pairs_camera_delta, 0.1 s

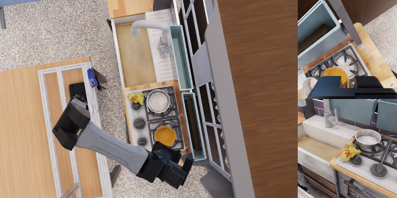R 47 180 862, 37 -4 93, -35 92 18, 3. Camera 962, 0 -5 -100

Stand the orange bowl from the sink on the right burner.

position x=+7 y=+5 z=+10 rotation rx=+0.9 ry=+1.6 rz=-0.1 grip=-3
